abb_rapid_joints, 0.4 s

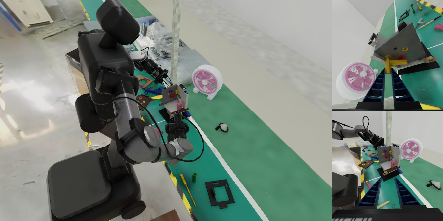R joints 21 -84 19 -104 7 -49 -45, 260 -236 196, 39 86 -33, 92 -40 3, 37. L joints -5 36 -12 -104 -86 -49 23, 386 84 164, 41 -83 -37, -75 -8 -65, 15. Camera -130 -892 1081, 31 62 -73, 90 -43 1
T_ROB_R: MoveAbsJ [20.6,-83.8,19.5,-104.0,6.6,-48.6,-44.9], vmax, fine, tool0;
T_ROB_R: g_MoveTo 37.4;
T_ROB_L: MoveAbsJ [-5.2,35.9,-11.7,-103.8,-86.5,-49.2,23.3], vmax, fine, tool0;
T_ROB_L: g_MoveTo 14.8;

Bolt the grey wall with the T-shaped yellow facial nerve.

T_ROB_R: g_MoveTo 37.8;
T_ROB_L: MoveAbsJ [-6.0,35.0,-13.2,-104.3,-88.5,-48.1,21.7], vmax, fine, tool0;
T_ROB_L: g_MoveTo 0.0;
